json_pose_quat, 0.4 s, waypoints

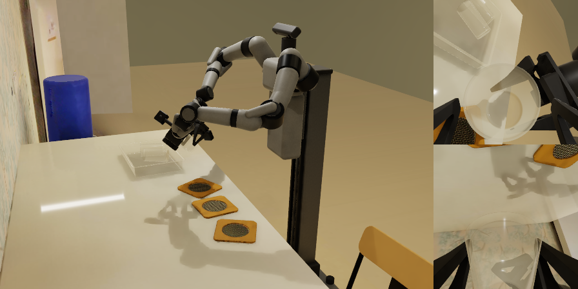R 403 -51 196, 54 50 -68, -51 84 21, 62. L 450 -22 251, -24 -87 -42, -70 -14 70, 89. Camera 931 1690 852, -33 -88 -34, -94 35 0
{"right": {"position": [0.403, -0.051, 0.196], "rotation": [0.349, -0.206, 0.892, 0.198], "gripper": 0.062}, "left": {"position": [0.450, -0.022, 0.251], "rotation": [0.526, 0.748, -0.389, 0.112], "gripper": 0.089}}

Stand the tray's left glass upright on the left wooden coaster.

{"right": {"rotation": [0.349, -0.206, 0.893, 0.197], "gripper": 0.049}, "left": {"position": [0.444, -0.042, 0.235], "rotation": [0.525, 0.751, -0.386, 0.107], "gripper": 0.049}}
